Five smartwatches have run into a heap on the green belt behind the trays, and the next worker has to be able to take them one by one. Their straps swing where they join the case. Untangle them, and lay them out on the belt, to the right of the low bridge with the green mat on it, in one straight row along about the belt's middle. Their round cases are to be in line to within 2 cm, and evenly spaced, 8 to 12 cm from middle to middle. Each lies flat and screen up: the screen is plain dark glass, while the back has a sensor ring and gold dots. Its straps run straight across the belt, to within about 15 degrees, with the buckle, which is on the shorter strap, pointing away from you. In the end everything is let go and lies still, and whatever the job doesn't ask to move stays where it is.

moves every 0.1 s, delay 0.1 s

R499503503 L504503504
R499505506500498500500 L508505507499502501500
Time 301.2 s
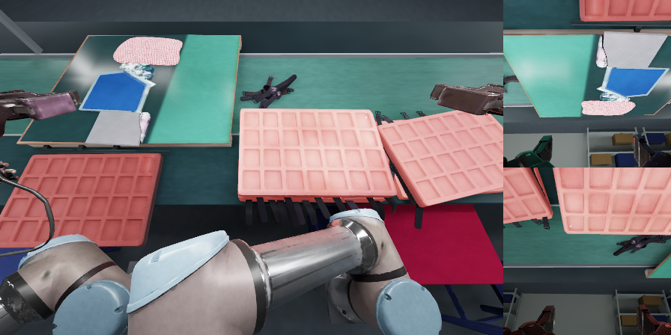C566 R595560314498553584400499498087 L411563311497557582400497498087

R498508509 L512508511
R498509511500497500500 L515510513499503501500
R498509512500497500500 L515510513499503501500
R498510512500496500500 L516511513499504501500
R498510513500496500500 L516511514499504501500
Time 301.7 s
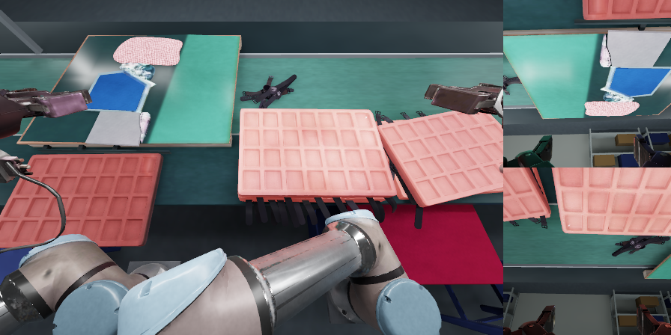C566 R595562316496553584400499496087 L414565314498558582400496500087

R498510513500496500500 L517512514499504501500
R498510513499496500500 L517512515499504501500
R498510512499497500500 L515511514499503501500
R498510512499497500500 L515511514499503501500
R498510512500497500500 L515511514499503501500
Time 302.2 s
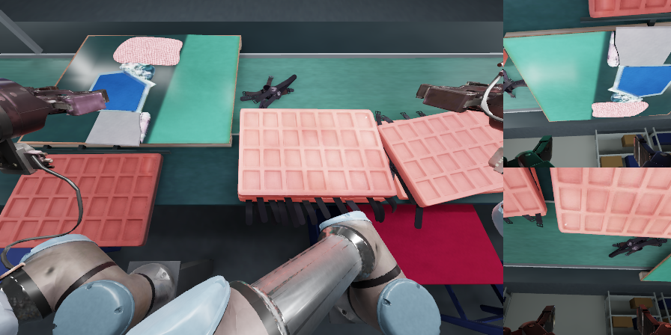C566 R594564320493554584400499492087 L419568318501558581400495504087

R498511513500497500500 L516511514499503501500
R498511513500496500500 L517512515498504501500
R498510512500496500500 L516511514499503501500
R498510512500496500500 L516511514499504501500
R498510512500497499500 L516511514499503501500
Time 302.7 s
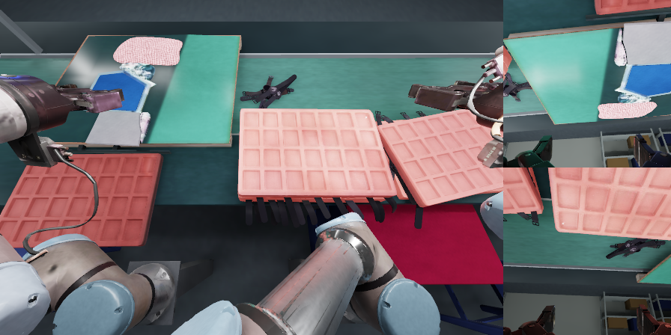C566 R594567323490554584401499489087 L423571323503559580400494508087

R498510513500497499500 L516511514499504501500
R498511513500497499500 L516512514499503501500
R498510512500497500500 L516511513499503501500
R498510512499497500500 L516511514499503501500
R498510512499496500500 L516511514498503501500
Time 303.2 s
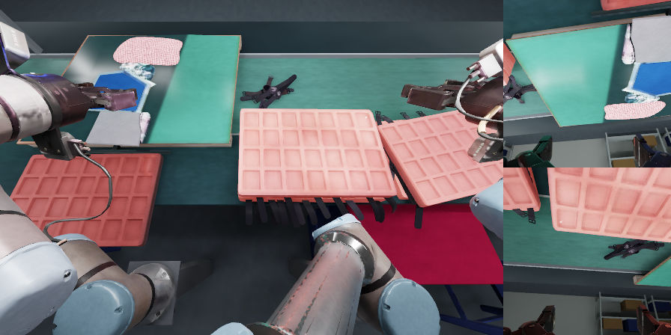C566 R593570327488554583401500485087 L428574327505560580401494511087

R497510513499496500500 L517511515498504501500
R497510513500496500500 L517511515499504501500
R498510513500497500500 L516509514499503501500
R498510513500497500500 L516508514499503501500
R498510513 L516508514499503501500
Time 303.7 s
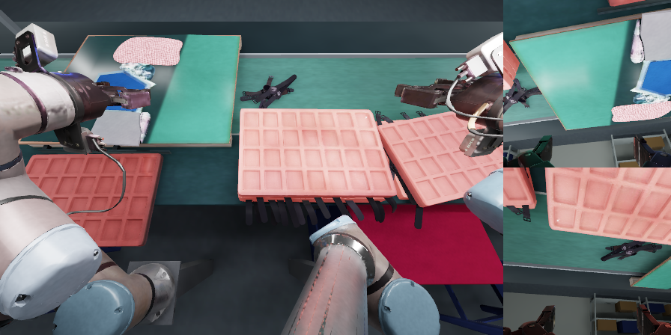C566 R592573330485554582402500482087 L432577331507561579401493514087

R498510513500497500500 L517508515499503501500
R497510513500497500500 L517509515499503501500
R497509512500497500500 L516508514499503501500
R497509513500497500500 L517508515499503501500
R498509513500497500500 L517508515500503501500
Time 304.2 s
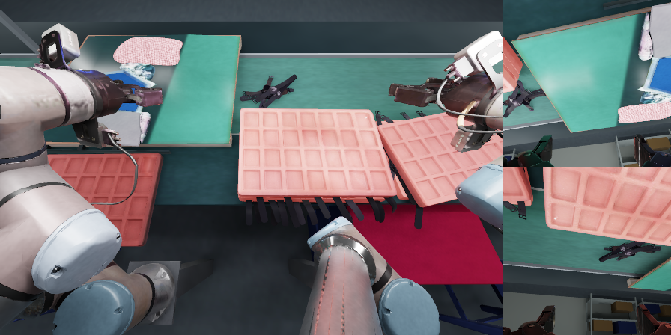C566 R592576335482554582402500479087 L437580335509563577402492518087

R498509513500497500500 L518508515500503501500
R498510514499497500500 L518509516500503501500
R498509513499497500500 L517508514499503501500
R498508513499496499500 L517508514499504501500
R498507513500496499500 L517508515499505501500
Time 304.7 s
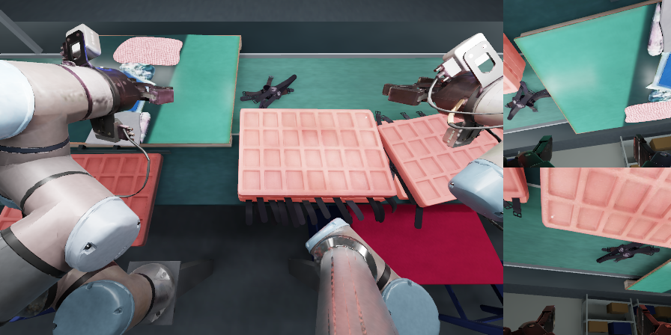C566 R591579338480555581403500476087 L442583339510563577402491520087

R498507514500496499500 L517508515499505501500
R498508514500495499500 L517508516498505501500
R498507513500496499500 L516507515498505501500
R498507514500494499500 L516507515498506502500
R497507514500493499500 L517507515498507502500
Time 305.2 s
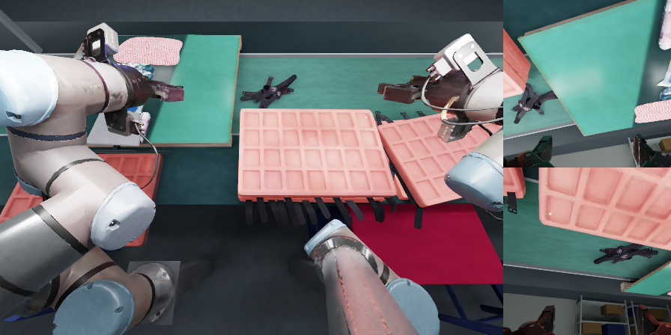C566 R590581342476555580404500472087 L447586344513565575404490526087

R497507514500492499500 L517508515498508502500
R497507514500491500500 L518508515498508502500
R497507513500491500500 L516507514498508502500
R497507513500491500500 L516507515498508502500
R497507514500491499500 L517507515498508502500
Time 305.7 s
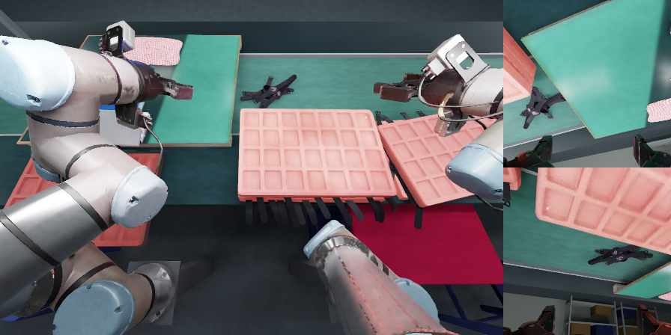C566 R590584346471556578406501465087 L452588348517567573406489533087

R497507514500491499500 L517508515497508503500
R497507515500491499500 L518508516497508503500
R498506514499491499500 L516507515497508503500
R498507514499491499500 L516508515497508502500
R498507514499491500500 L516508515498508502500
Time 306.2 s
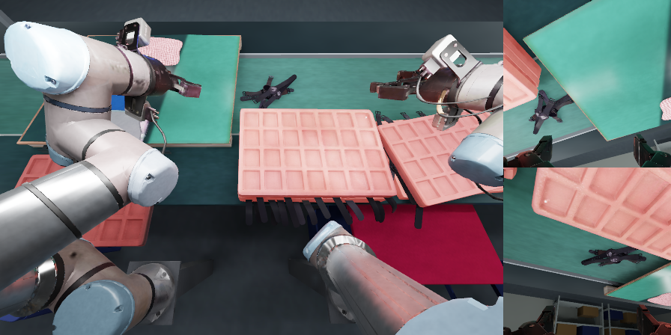C566 R589586350464556574410501456087 L457590353522569569410487541087

R497507514500491500500 L517508515498508502500
R497507514500491500500 L518508515498508502500
R497506513500492499500 L517507514498508502500
R497506514500492499500 L517507515498508502500
R497506514500492499500 L517507515498508502500
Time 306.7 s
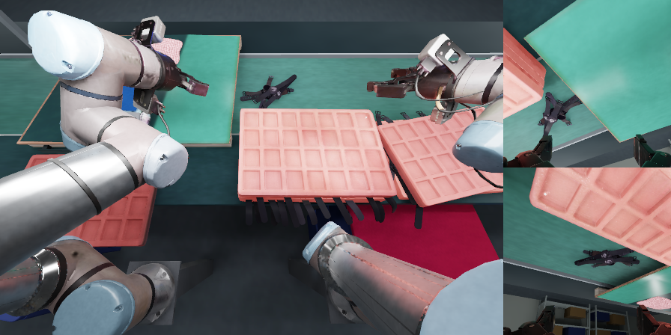C566 R588589354458557571415501448087 L462593357526571565414486549087

R497507515500491499500 L517508515497508503500
R497507515500491499500 L517508516497508503500
R498507514499492500500 L516507515497507502500
R498507514499492500500 L516507515498507502500
R498507514499492500500 L516507515498507502500
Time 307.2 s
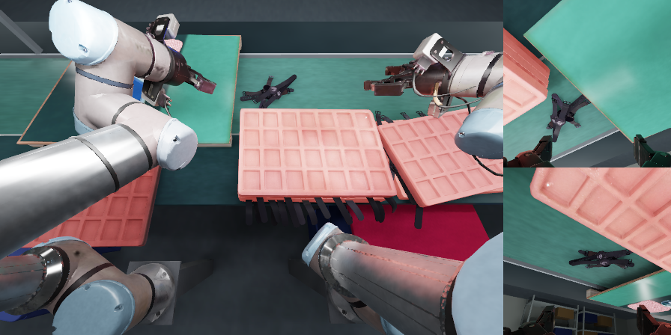C566 R587591358452557566420502441087 L467595361529574561419486556087

R497507514500492500500 L517508515498507502500
R497507514500492499500 L517508515498507502500
R497506513500492499500 L516508514498507502500
R497506514500492499500 L517507515497507502500
R497506514500492499500 L517507515497507503500
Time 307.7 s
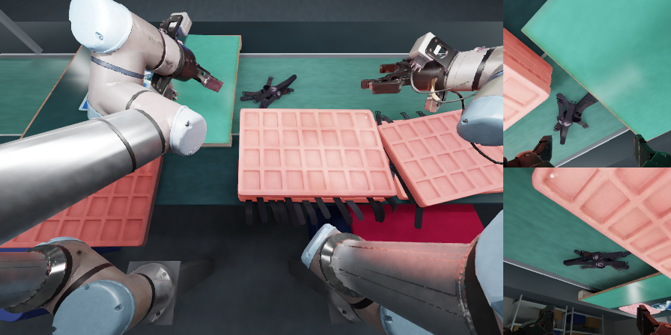C566 R587593362448558562424502435087 L472597365532575557423485562087

R497506515500491499500 L517508516497508503500
R497507515500491500500 L518508516497508503500
R498506514500492500500 L516508515498507502500
R498507514499492500500 L516508514498507502500
R498507514499492499500 L516508514498508502500
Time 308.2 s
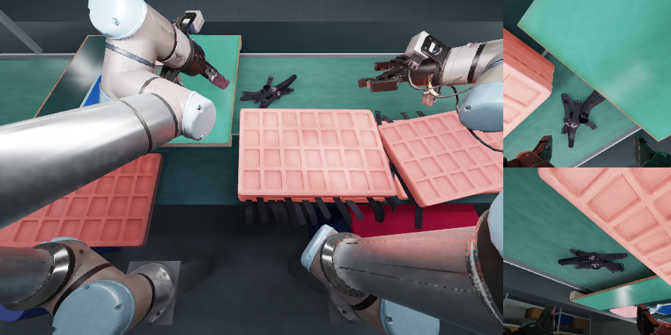C566 R586595366443559558430502428087 L477599370534578553428485568087

R497507514499491499500 L517508515497508502500
R497508514499491499500 L517508515497508503500
R497507513500491499500 L516507515497508502500
R497507513500491499500 L516508515497508503500
R498507514500491499500 L516508515498508502500
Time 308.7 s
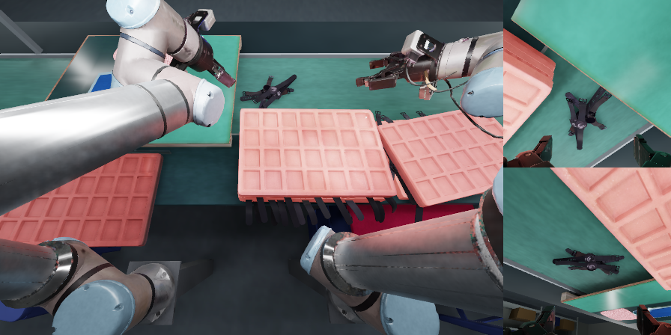C566 R585597370438559551437502422087 L482602374536580547435486575087

R498507514500491500500 L517508515497509503500
R498508514499490500500 L517509515497509503500
R498507513499491500500 L516508514497508503500
R498507513499490499500 L516508514497508503500
R497508514500490499500 L516508515497509502500
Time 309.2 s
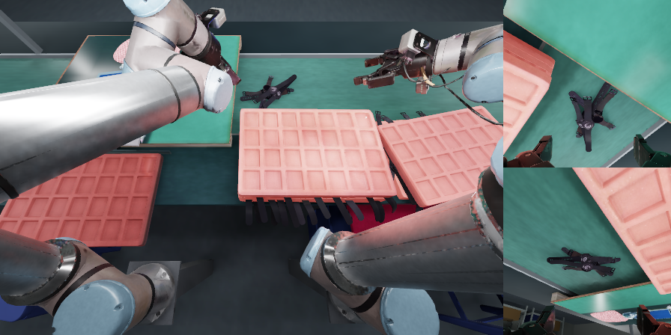C566 R584599374434560545445502416087 L487604378538583542442486581087

R497508514500490499500 L517509515497509502500
R497508514500490499500 L517509516497510503500
R498508513500490499500 L516509514497509503500
R498508513499491499500 L516509514497509503500
R498508513499491499500 L516509514498508502500
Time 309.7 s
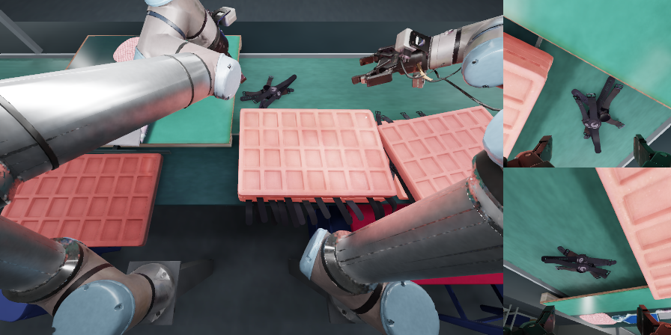C566 R584602378430561539453502412087 L491606382539585536450487585087

R497508514499491499500 L517509515498508502500
R497508514499491500500 L517509515498508502500
R497508513500492500500 L516509514498508502500
R498508513500493500500 L516509514497507502500
R498508513500493500500 L517509514497507502500
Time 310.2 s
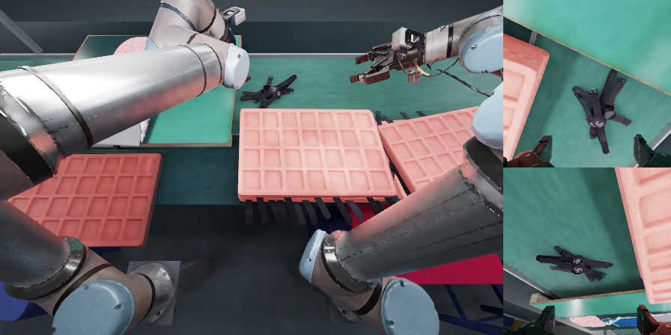C566 R583604382427561531462501407087 L497609387540586530458488590087

R498509514500493499500 L517510515497507502500
R498509514500493499500 L518510515498507502500
R498509513500493499500 L516509514498507502500
R498509513500493499500 L516510514498507502500
R498509513499492499500 L517510514498507502500
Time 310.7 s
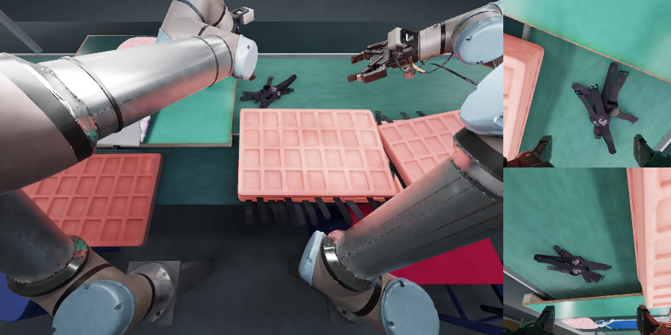C566 R583607385426562526468502405087 L501611391540588525464490593087

R497509513499492500500 L517510514497508503500
R497509513499492500500 L518511514497508503500
R497509512500492500500 L516510513497507503500
R498509512500492499500 L516511513497508502500
R498510512500491499500 L516511514497508502500
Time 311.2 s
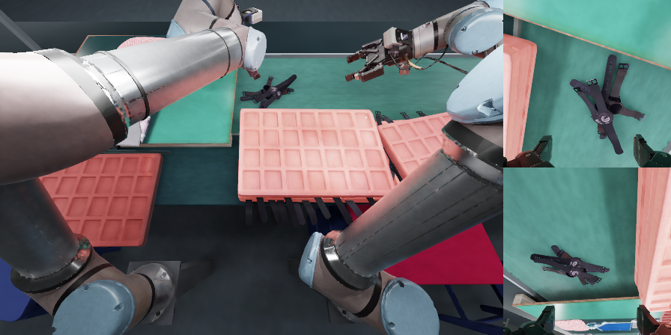C566 R582609389424562519476501403087 L506614395540590519473491596087

R498510513500491499500 L517511514497509502500
R498510513499491499500 L517512514497509503500
R498510512499491499500 L516511513498509503500
R498510512499491499500 L516511513498509503500
R498510511499491500500 L515511512497509503500
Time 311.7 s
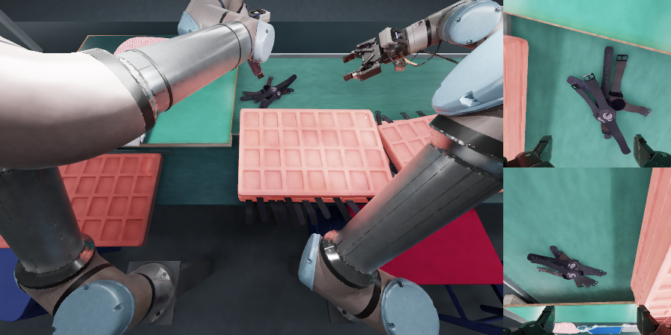C566 R581612393423563512485501401087 L511617400539591513481494598087

R498509511500491500500 L515511512497509502500
R498509510500492500500 L514510511497508502500
R498508509500492500500 L513510510498507502500
R498507508500493499500 L512509509498507502500
R498506507500494499500 L510508508498506502500
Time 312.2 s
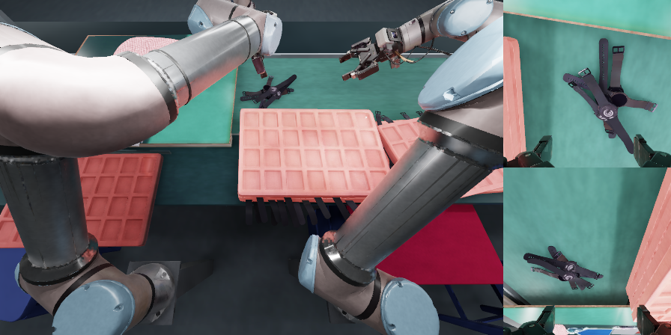C566 R581615396423563505494500400087 L515620403538592508490496599087

R499506507500495499500 L509507507498505502500
R499505506500495500500 L508507507498505502500
R499505506500496500500 L508506506498504501500
R499505505499496500500 L507506506499504501500
R499504505499496500500 L507506505499504501500
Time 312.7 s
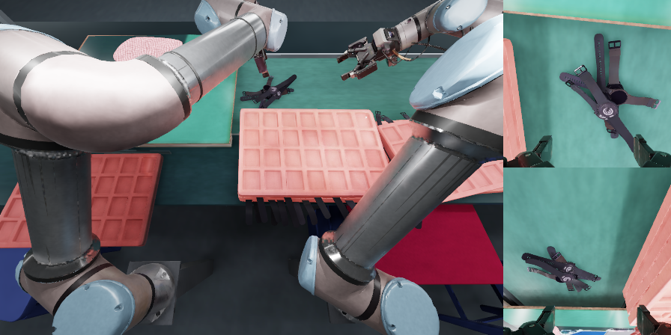C566 R580617398423564501499500400087 L517622405536593504495497600087

R499504505499496500500 L506505505499504501500
R499504504500497500500 L506505504499503501500
R499504504 L505504504499503501500
R499503503500497500500 L505504503
R499503503 L504504503
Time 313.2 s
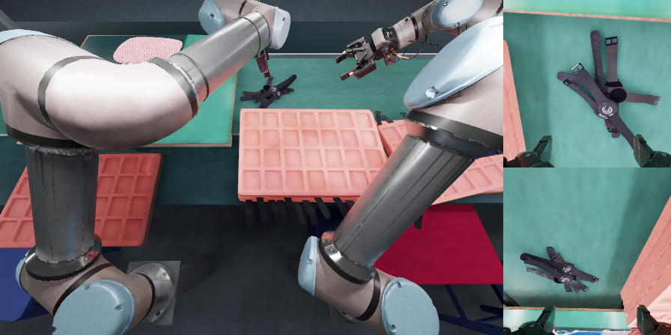C566 R580618399423564498503500400087 L519623407536593502499498600087

R499502503 L504504503499502501500
R499502503 L504504503
R499502503500498499500 L504504503499502501500
R499502503 L504503502
R499503503 L504503502499502500500
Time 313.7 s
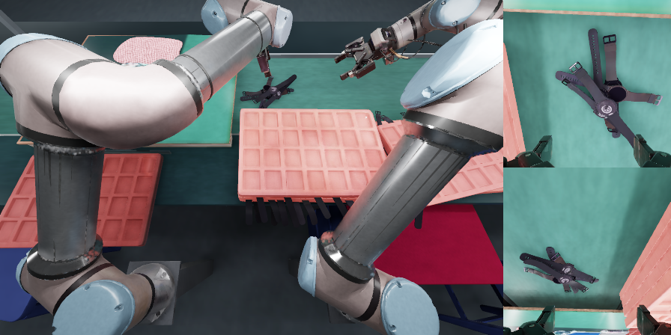C566 R580618400423564496504500400087 L520624408535594501500499600087

R499503503500498500500 L503503502
R499503502 L503503502499502500500
R499502502500498500500 L503503503
R499502502 L503504503499502501500
R500502502500498500500 L503504503
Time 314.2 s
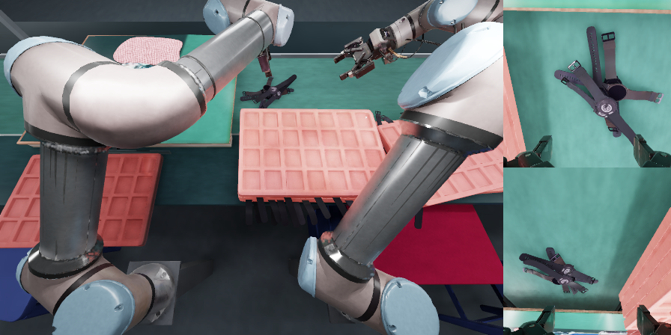C566 R580619400423564495506500400087 L521624408535594499502500600087

R500502502 L502503502
R500501502 L502502501
L501502501
L501502500
hold
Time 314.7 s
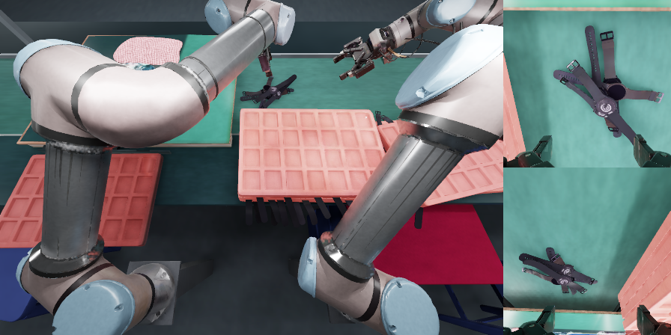C566 R580619401423564494508500400087 L521625409534594498503500600087

hold
hold
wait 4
L501501501500499501500
L504505504500496503500
L508511508500490506500
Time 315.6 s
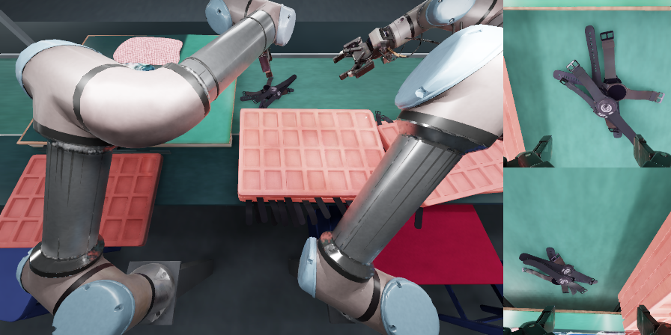C566 R580619401423564494508500400087 L522625409534594498503500600087

L513518512500483510500
L518524516500477513500
L522529519501471515500
L526531521503467516500
L528532521505464516500
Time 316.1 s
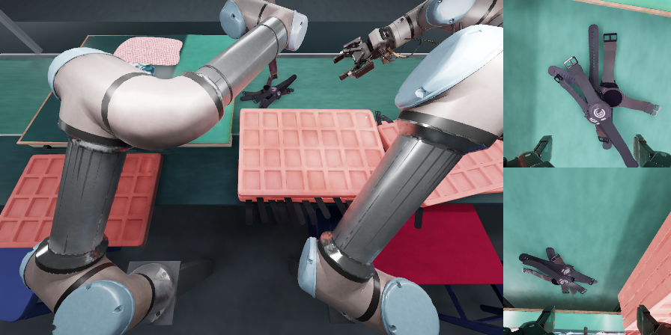C566 R580620401423564494508500400087 L525630412525597503489500599087

L528530521507464515500
L527527519509465514500
L525523516509468512500
L521519513509473509500
L516513509507479507500
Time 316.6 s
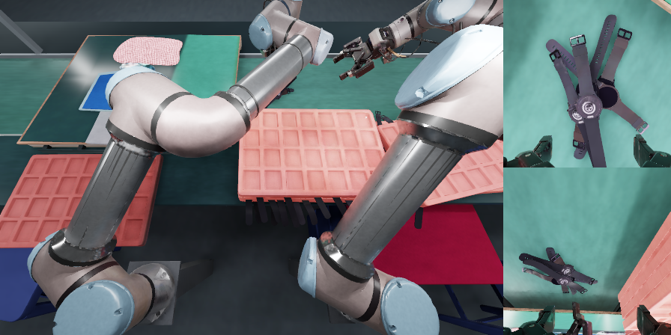C566 R580619401423564494508500400087 L533639418506599514455490589087

L511509506505487504500
L506505503503492502500
L503503502502496501500
L501501501
hold
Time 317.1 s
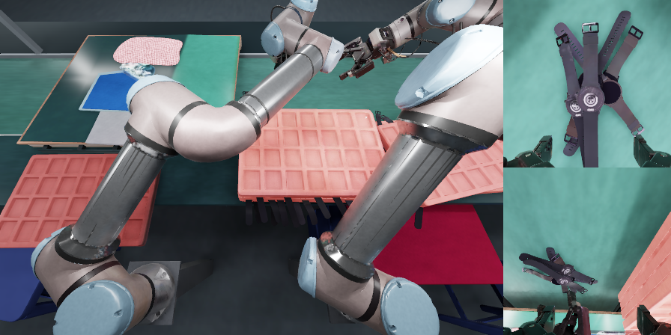C566 R580619401423564494508500400087 L537642420498598520441482579087

hold
hold
hold
hold
hold
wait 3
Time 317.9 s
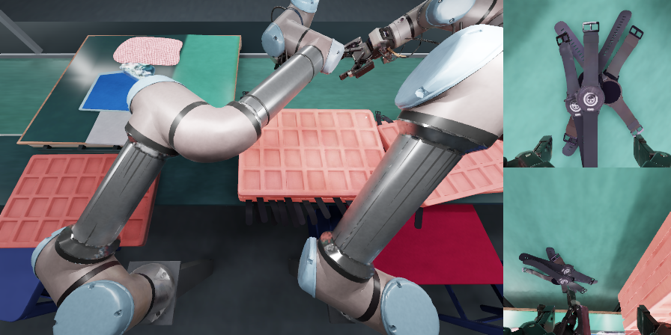C566 R580619401423564494508500400087 L537643421497598521441482578087

L501505501500500500460
L501510503499500500460
L501511504500500500460
L501516505
L500517505500499500460
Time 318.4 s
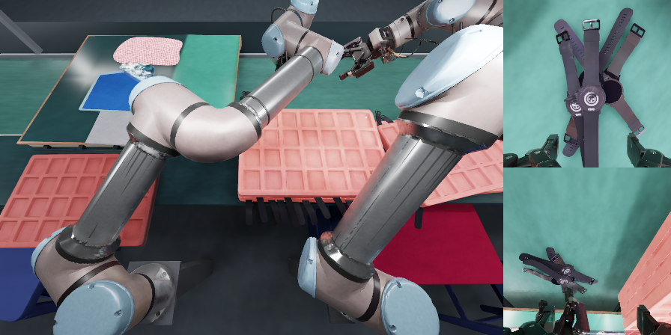C566 R580619401423564494508500400087 L537644421497598521441482578069

L500516505500499500474
L500516505500499500488
L500516504500499500489
L500515504
L500514504
